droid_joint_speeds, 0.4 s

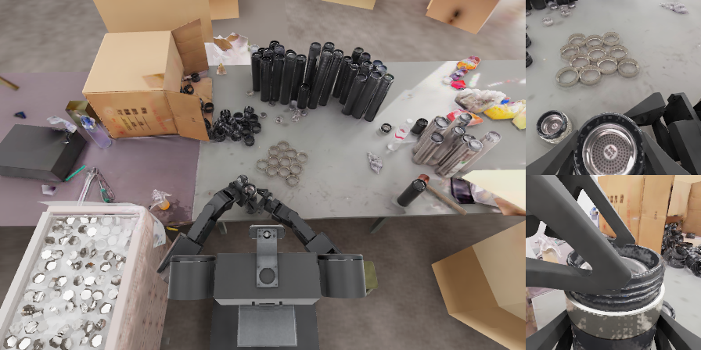R joints -17 11 39 -78 -17 21 -7, 444 61 158, 57 82 1, 82 -57 0, 62. L joints 16 -23 -28 104 33 -12 -47, 447 66 213, 61 -62 -50, -71 -70 0, 51. Camera -153 15 1311, 52 -1 -85, -1 -100 0

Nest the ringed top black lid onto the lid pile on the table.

[0.01, 0.00, 0.00, -0.02, 0.00, -0.03, 0.03, 0.79, 0.03, 0.00, 0.01, 0.06, 0.03, 0.02, -0.08, 0.89]
